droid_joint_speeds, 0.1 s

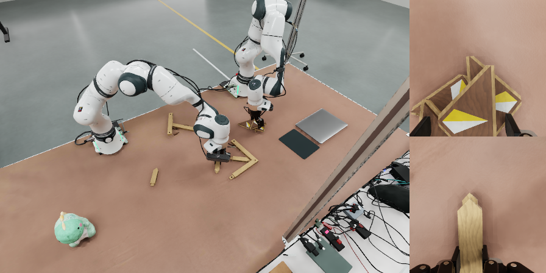R joints 57 43 -11 -97 11 139 80, 455 -31 17, 0 0 -100, -64 -77 0, 27. L joints 18 11 -47 -151 40 147 -146, 345 353 44, 3 23 -97, 99 -14 -1, 85. Camera 1061 -512 1104, -56 36 -75, 53 85 1

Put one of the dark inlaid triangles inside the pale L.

[0.00, 0.00, 0.00, 0.00, 0.00, 0.00, 0.00, 1.00, 0.00, 0.00, 0.01, 0.00, 0.01, 0.01, -0.01, 0.05]
